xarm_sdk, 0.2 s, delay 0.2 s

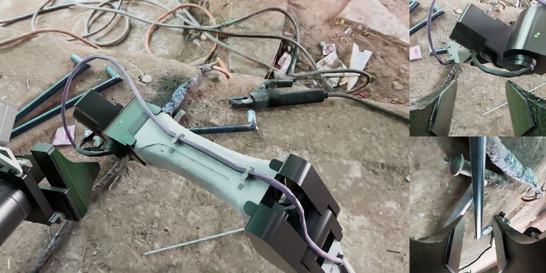R 357 87 93, 44 -5 -89, 90 0 44, 38. L 225 202 313, 83 -31 -46, -26 -95 18, 65. Camera 87 29 696, 39 -3 -92, -8 -100 0
right.set_servo_cartesian([356.9, 87.1, 92.6, 153.6, 2.5, 88.8])
right.set_gripper_position(368)
left.set_servo_cartesian([224.8, 201.8, 313.0, 159.1, -60.4, 3.2])
left.set_gripper_position(631)

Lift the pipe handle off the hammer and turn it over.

right.set_servo_cartesian([380.7, 87.9, 42.9, 155.0, 1.8, 89.3])
left.set_servo_cartesian([224.8, 201.9, 313.0, 159.1, -60.4, 3.2])
left.set_gripper_position(627)
